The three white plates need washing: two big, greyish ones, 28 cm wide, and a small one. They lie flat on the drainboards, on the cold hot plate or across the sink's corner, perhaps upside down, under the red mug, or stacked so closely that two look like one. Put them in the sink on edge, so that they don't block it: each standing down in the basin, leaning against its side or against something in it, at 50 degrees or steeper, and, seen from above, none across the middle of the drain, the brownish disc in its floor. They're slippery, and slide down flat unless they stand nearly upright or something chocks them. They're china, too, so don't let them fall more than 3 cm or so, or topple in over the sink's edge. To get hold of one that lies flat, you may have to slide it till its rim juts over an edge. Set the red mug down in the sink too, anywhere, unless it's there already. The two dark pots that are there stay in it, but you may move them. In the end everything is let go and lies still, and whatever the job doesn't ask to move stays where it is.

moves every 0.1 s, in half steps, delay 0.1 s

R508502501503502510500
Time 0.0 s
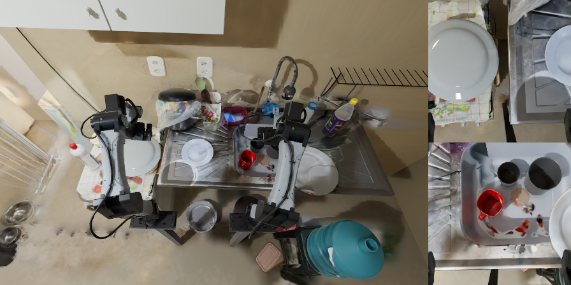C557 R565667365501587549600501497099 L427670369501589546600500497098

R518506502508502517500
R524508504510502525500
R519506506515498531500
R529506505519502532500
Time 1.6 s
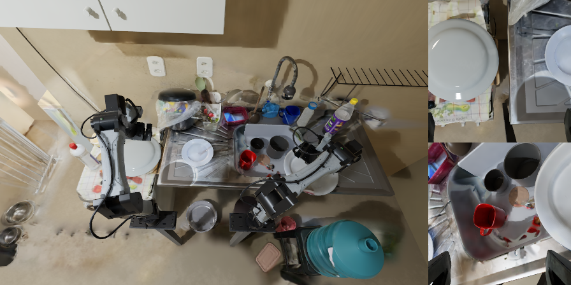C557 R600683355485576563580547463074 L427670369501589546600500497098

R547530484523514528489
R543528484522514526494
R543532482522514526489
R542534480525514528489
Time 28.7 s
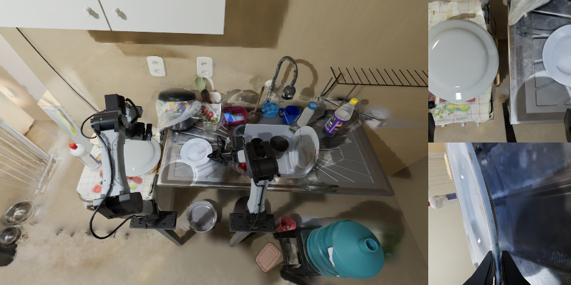C557 R499738380413545518543589486007 L427670369501589546600500497098

R498490526506508497495
R496480526508508503495
R496460526511508509495
R498446526511508515495
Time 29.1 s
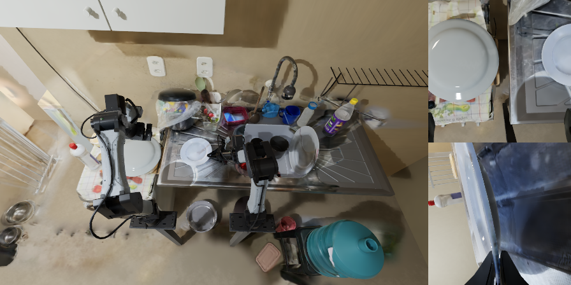C557 R498737381411542518540590487005 L427670369501589546600500497098

R504444522509510513500
R510440519509512513500
R506442522513508511500
R504442526517506509497
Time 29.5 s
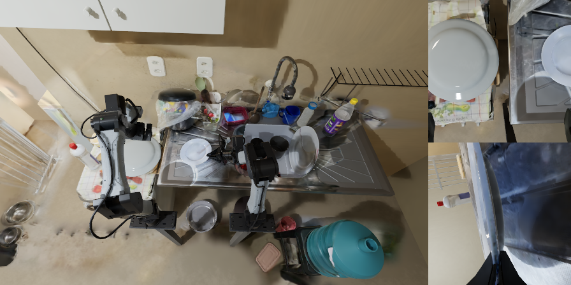C557 R498735380410540519537591483004 L427670369501589546600500497098

R503444532521506508497
R503444532523504508497
R503444532523504508497
R503444532525504508497
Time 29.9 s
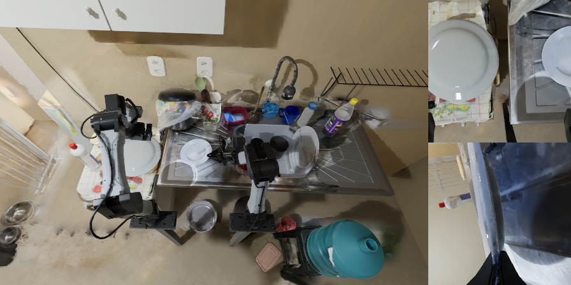C557 R499735380410539519536591480004 L427670369501589546600500497098

R501448530525504508497
R498458524523502506497
R497472516516500505497
R499486508508498501497
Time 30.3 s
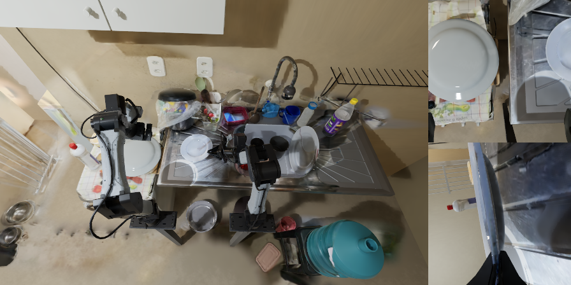C557 R499729383410536524533593486004 L427670369501589546600500497098

R498494504
R498496502
R498494502
R498494502
R498496502
R498496502
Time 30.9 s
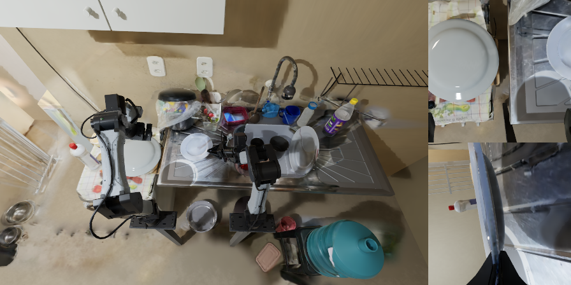C557 R499729383410535524533594488004 L427670369501589546600500497098

R498496502
R498496502
hold
hold
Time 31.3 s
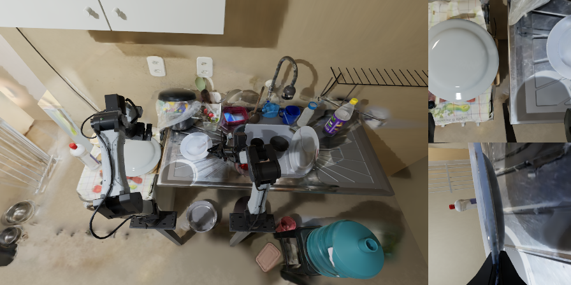C557 R499728384409534524533594490004 L427670369501589546600500497098

hold
hold
hold
hold
hold
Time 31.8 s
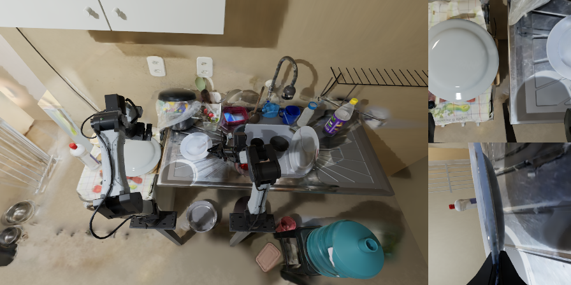C557 R499728384409535524533594489004 L427670369501589546600500497098

hold
hold
R510500477490496495497
R520500454481492488497
R530500435472486482497
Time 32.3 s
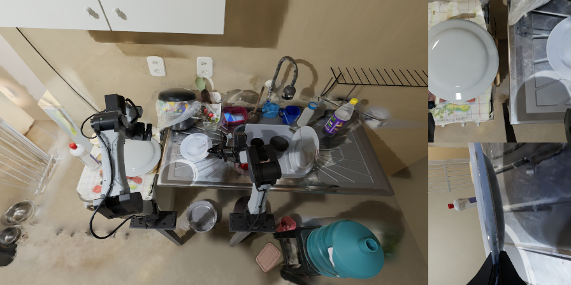C557 R499727382410536523534593488004 L427670369501589546600500497098

R535506423464484479497
R536518410458482478497
R535526398452482476497
R555498415457480470497
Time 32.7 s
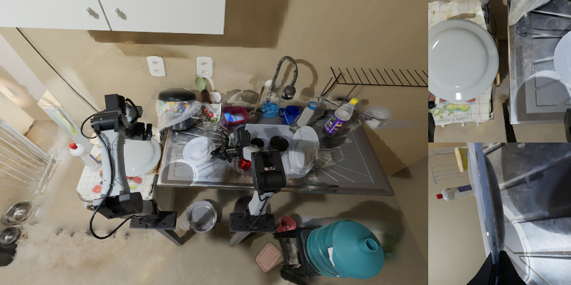C557 R504724376412546513543588482004 L427670369501589546600500497098

R577464441466478461497
R596442473478478454497
R603446479478478452497
R601468467469482447497
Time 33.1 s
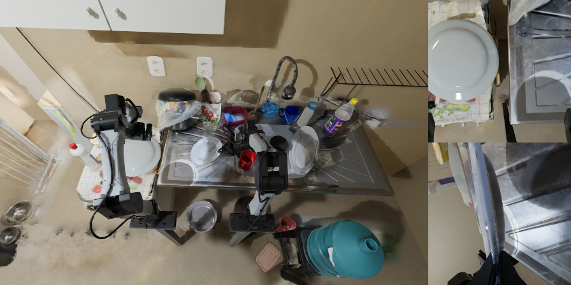C557 R515713377421561507559579484004 L427670369501589546600500497098

R599490459459486445497
R593504458457496442497
R587504462461502441497
R577502463467512441497
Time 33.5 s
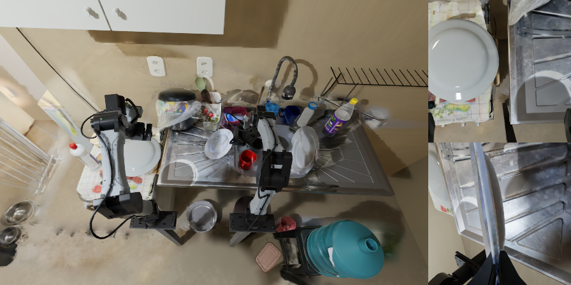C557 R528703381438578507577562488004 L427670369501589546600500497098

R572500470471518442497
R564502470473526442497
R556494471479530442497
R544488470485530441497
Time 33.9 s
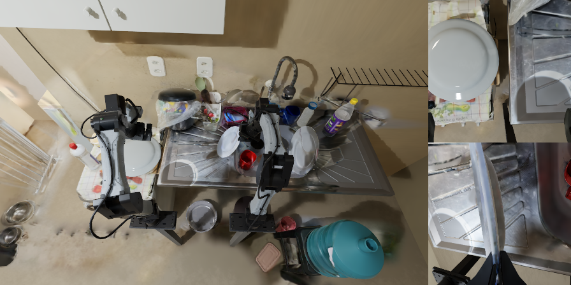C557 R537698383459591510589542481004 L427670369501589546600500497098

R535478469491528441497
R530474475496526438497
R530474481500526436497
R528482494504520435497
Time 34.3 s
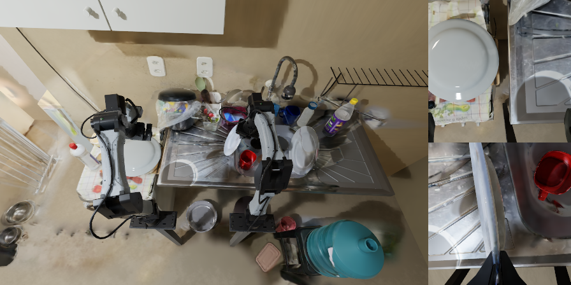C557 R538692382481597517594523474004 L427670369501589546600500497098

R528484501510516435497
R534490517514508434497
R539492531518502434497
R543498552524498436497
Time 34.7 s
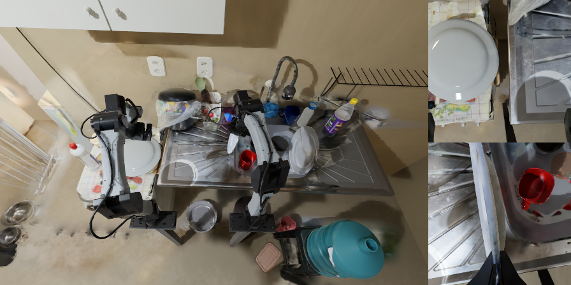C557 R535688383502597524597504475004 L427670369501589546600500497098

R543502573528494435497
R538510589533492439497
R534520589531492443497
R531532582525494448497
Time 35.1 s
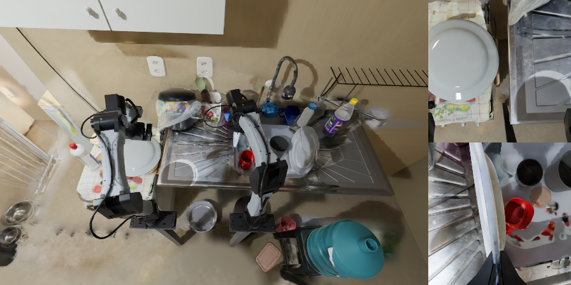C557 R537685390517591538598489481004 L427670369501589546600500497098

R528534562516500456497
R524538546511502461497
R523542534507504465497
R524550524501504466497
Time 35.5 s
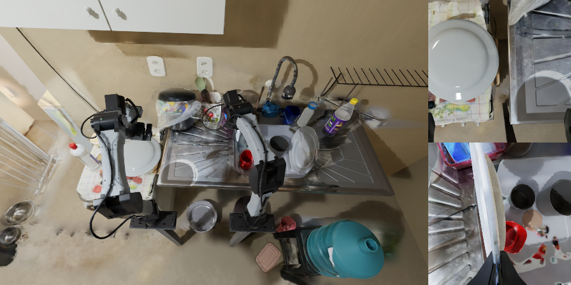C557 R537687397523585547597481485004 L427670369501589546600500497098

R524548520501504468497
R524542520501504470497
R522542520501506470497
R522538518503506470497
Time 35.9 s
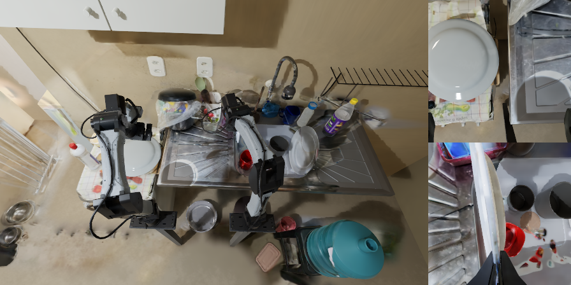C557 R537691397525585547597478488004 L427670369501589546600500497098

R522538516503506470497
R524536516501508472497
R525528514502508474497
R526522516504510474497
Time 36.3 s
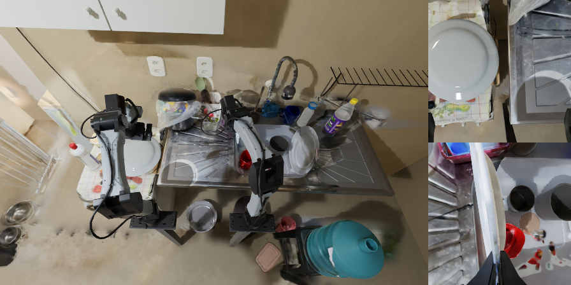C557 R536693397526585547597476490004 L427670369501589546600500497098

R527522514504510474497
R527524514502510474497
R527524514502510474497
R525522512502510476497
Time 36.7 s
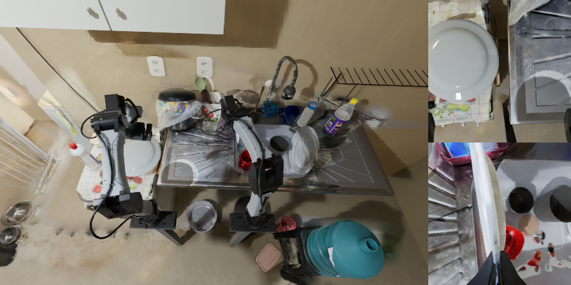C557 R537694398527584547596474490004 L427670369501589546600500497098

R525514508502508480497
R522498504505508484497
R520488504505508488497
R516488503505506490497
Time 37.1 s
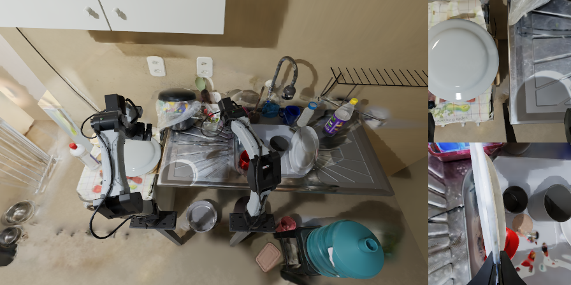C557 R538697399534582546594468489004 L427670369501589546600500497098

R510492501503504494497
R506494501
hold
hold
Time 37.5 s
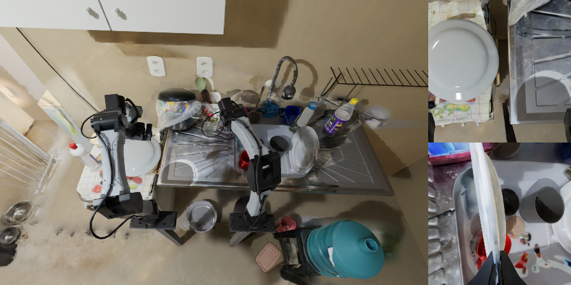C557 R540696399538580547592464487004 L427670369501589546600500497098

hold
hold
R493528495490506499497
R491558487477512494497
R489564485475512492497
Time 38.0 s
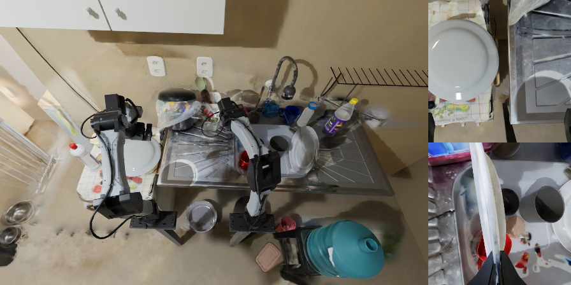C557 R540698400539580545592464485004 L427670369501589546600500497098

R486572483471512493497
R489568485471512493497
R491552489475510494497
R493562493477506494497
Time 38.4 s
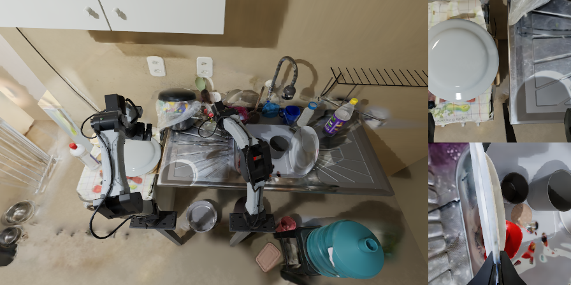C557 R536709400542583535591461485004 L427670369501589546600500497098

R495568492480504496497
R497554490482502498497
R499558492484502499497
R502554496488502501497
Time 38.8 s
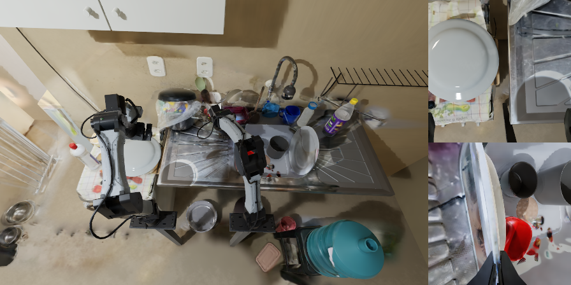C557 R535720402545585527589457486004 L427670369501589546600500497098

R502556498488502503497
R503548494488500503497
R503550490486500503497
R505550488486498503497
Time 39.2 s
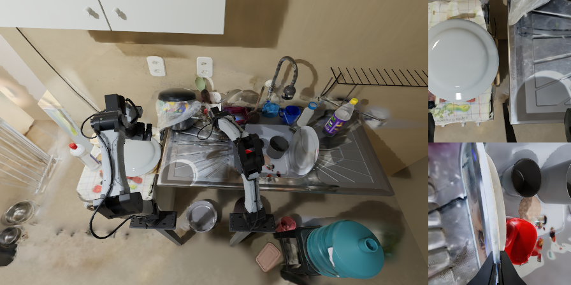C557 R535725403547585526588456485004 L427670369501589546600500497098

R505550486484498503497
R505552484482498504497
R504548482482498504497
R504546482482498504497
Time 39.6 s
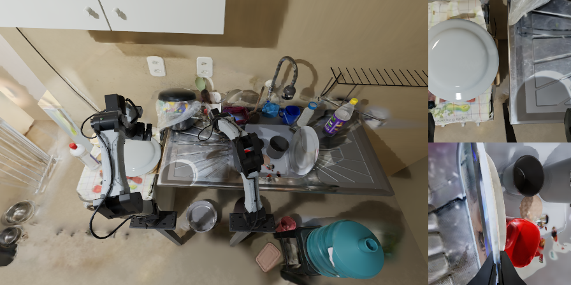C557 R536728403548584524588455484004 L427670369501589546600500497098

R504546480482496504497
R504546480480496504497
R502544478480496504497
R500542476480496506497
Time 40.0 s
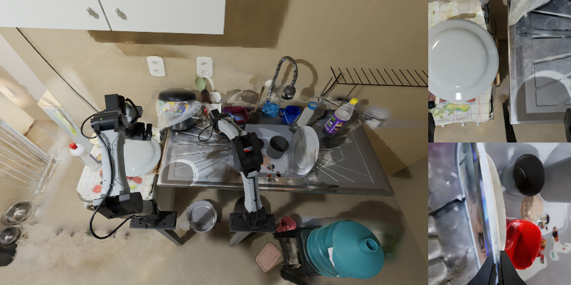C557 R536730403549584524587454484004 L427670369501589546600500497098

R500542476480496506497
R500542476478496506497
R500542474478496506497
R500542476480496506497
R500540474480496506497
R500538474480496504497
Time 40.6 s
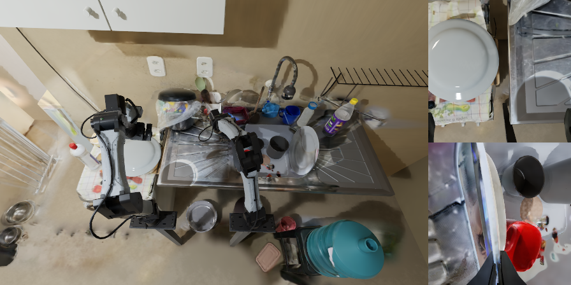C557 R536730404549584524587454483004 L427670369501589546600500497098

R498538472478494506497
R498536472478494506497
R498536472478494506497
R497536470478494506497
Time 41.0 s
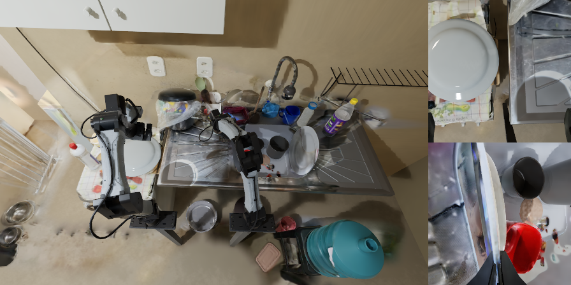C557 R537730404549583525587454483004 L427670369501589546600500497098

R497536470478494504497
R497534470478494504497
R495534470478494506497
R495534470478494506497
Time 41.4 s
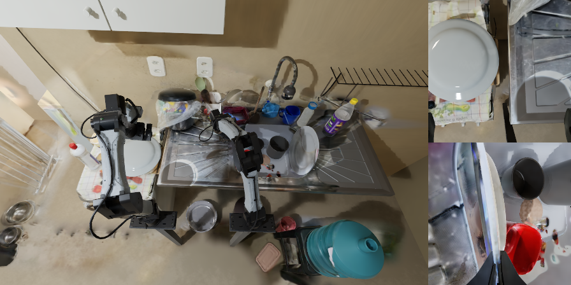C557 R537731404549583525587454483004 L427670369501589546600500497098

R496524460476496504497
R497514448474496504497
R493506448478496506497
R493498446480496506497
R496506450480496506497
R496510454480496506497
R494514458480496506497
R494514458480496506497
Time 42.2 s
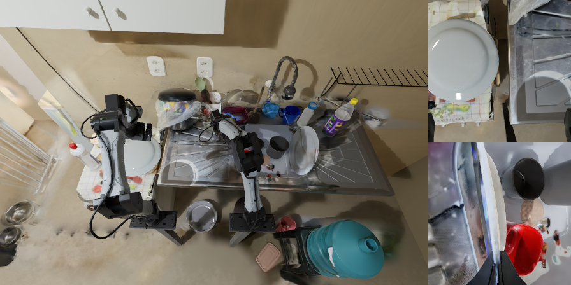C557 R537731404549583526587454482004 L427670369501589546600500497098

R496520458478496506497
R498526456476496504497
R500530456476496504497
R500532456476496504497
R498530456474496504497
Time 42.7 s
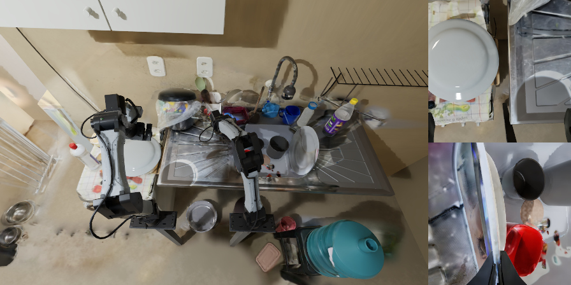C557 R537731404549583526587454482004 L427670369501589546600500497098

R496528454474496506497
R496526456474496506497
R496526456474496506497
R494526456474496506497
R494526456474496506497
R494524456476496506497
R496524456476496506497
R494522458476496506497
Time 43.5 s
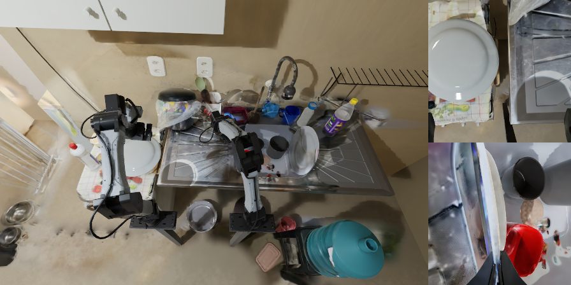C557 R537732404550583526587454482004 L427670369501589546600500497098

R494518460476496506497
R495510470482496504497
R505476506
R502462526518502494497
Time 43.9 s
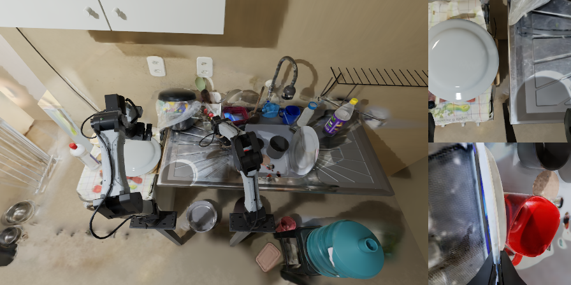C557 R536740395544589511590456492004 L427670369501589546600500497098

R502462528518502496497
R502464528518502496497
R502464528518502496497
R502466526518502496497
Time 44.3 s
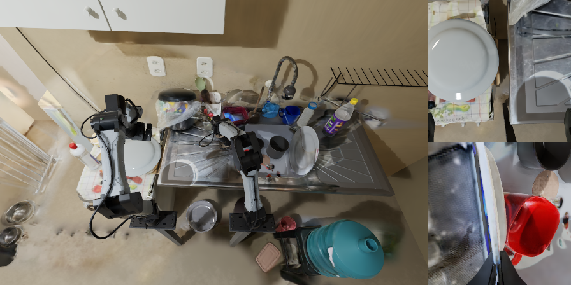C557 R536739395544589511590456492004 L427670369501589546600500497098

R504470520514502495497
R503478516512502495497
R503490510508502497497
hold
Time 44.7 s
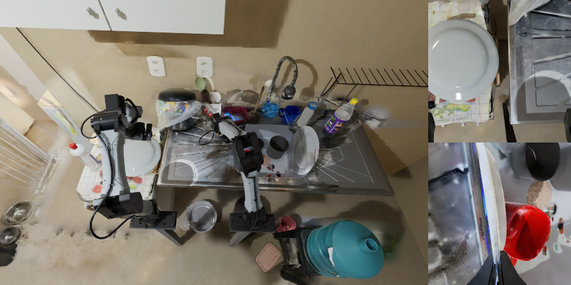C557 R536735398546587516589455490004 L427670369501589546600500497098

hold
R500504500
R500504500
R500504498
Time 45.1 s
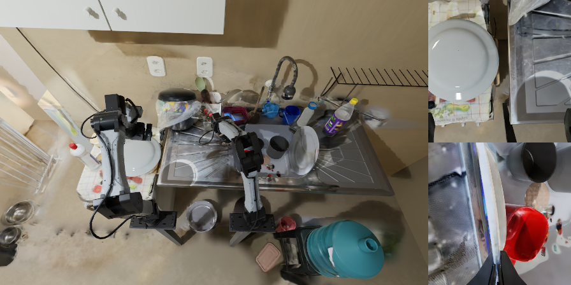C557 R536735398546587517589455489004 L427670369501589546600500497098

R500504498
R502504498
R502504496
R502504496
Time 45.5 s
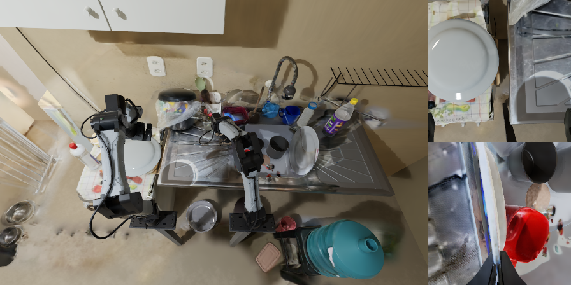C557 R536735399546587518589455488004 L427670369501589546600500497098

R502504496
R502504496
R502502496
hold
hold
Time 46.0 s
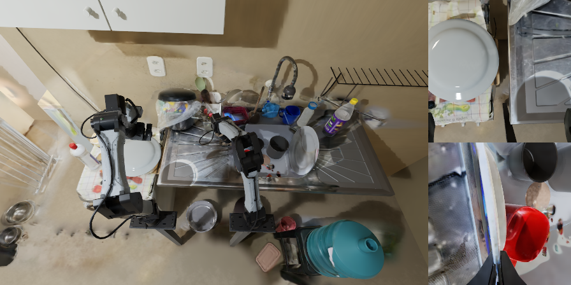C557 R537735398546587517589455489004 L427670369501589546600500497098

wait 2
R500508504502498502497 L497508506507500491500
R501516508 L493514515515498483500
R503524508 L494520521522498474500
R505526508 L496512526530500471500
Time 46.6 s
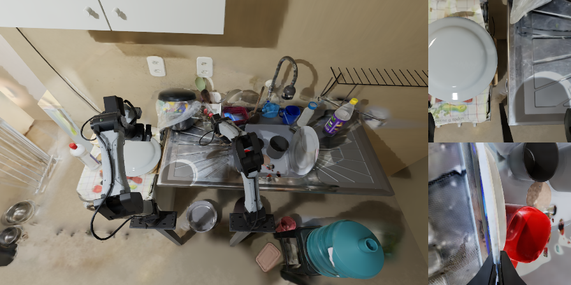C557 R537736398546587518589455488004 L426673369504589546600496500098

R506528501 L490522521533498467500
R506526499496498498497 L479534512531494465500
R504520500 L481528510526496472500
R504516500496498498522 L481528510526496474500
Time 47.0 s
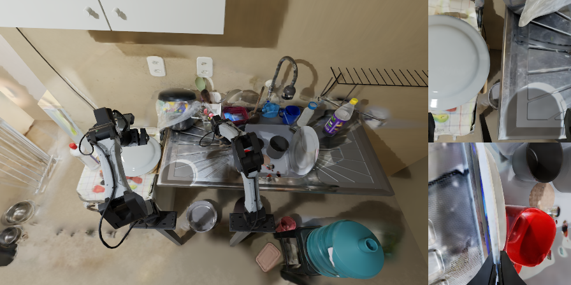C557 R537738398546587519589456488004 L422680369513584553598481506098

R504514500496498498522 L477532510528494471500
R502514498494498499516 L478530504524494476500
R499514494492498501500 L476532504524494476489
R499514494492498501500 L474534506528494473489
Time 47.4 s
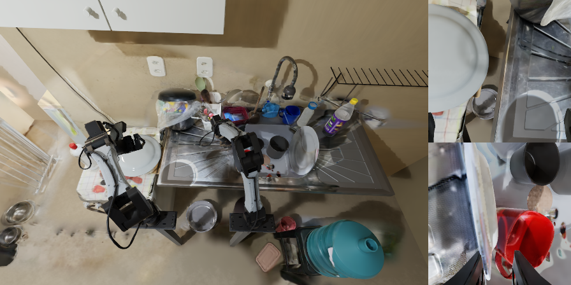C557 R537738399547586520588455487025 L416690368520578559593466515095

R499514494492500501500 L476530502524494476494
R492488481490502499500 L476534500524494476491
R483462467488506499500 L474536502524494476491
R479452462486506497500 L476540500522494476500
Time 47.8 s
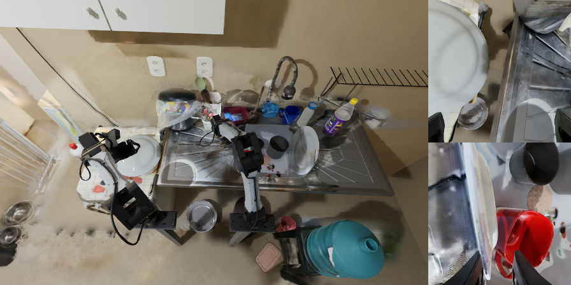C557 R537738399547586520588455487025 L411697366523572565587455519083

R497450446492514499500 L472548499520492472492
R522460428496522498500 L470550497521492470492
R533478425496524498500 L474542496520494474495
R554492427488524497500 L478540496520494474491
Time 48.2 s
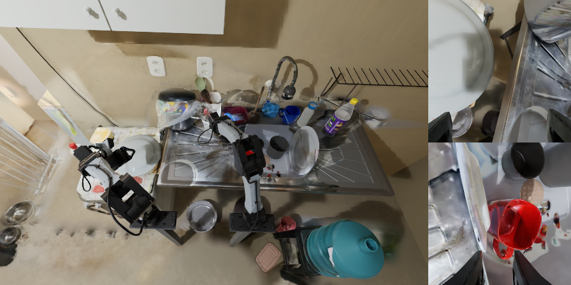C557 R536727394547585521588457479025 L404708363526565571577441525071

R569502438482526498500 L482536496522494476491
R585506438478528498500 L477542492522492474495
R572510447478522498500 L488530495518496478500
R572508449478522500500 L488526495518496478491
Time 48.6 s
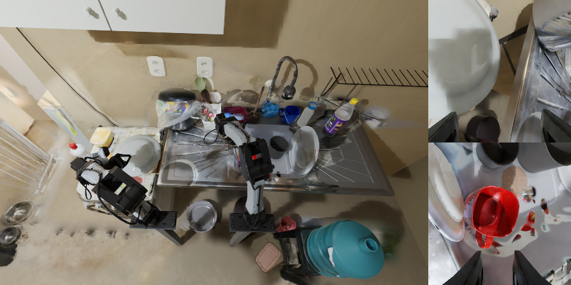C557 R545723388550585516584457469025 L399716361529559576567431528062

R572506451480522502500 L485528493520494478491
R586506448480524504500 L481542486520490472500
R568508452480520504500 L491532491516492476500
R562510452478518504500 L491528493518492478494
